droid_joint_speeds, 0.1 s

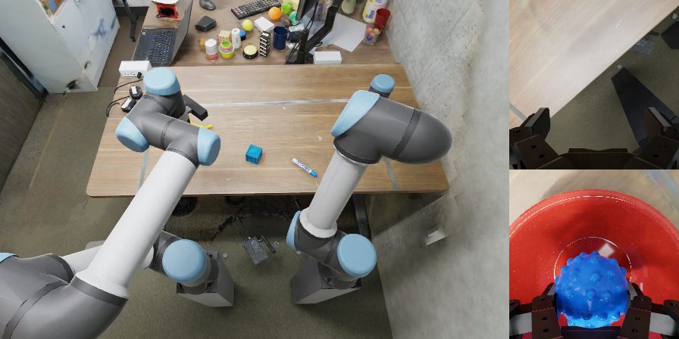R joints -210 -66 109 -133 -90 12, 552 -418 44, 0 0 -100, -67 -74 0, 49. L joints -204 -117 117 -89 -89 18, 324 254 298, -1 1 -100, -68 -74 0, 85. Camera -167 50 1062, 48 -1 -88, -3 -100 0

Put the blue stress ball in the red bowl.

[0.00, 0.02, 0.01, -0.03, 0.00, 0.00, 0.89, 0.00, 0.00, 0.00, 0.00, 0.00, 0.00, 0.00]
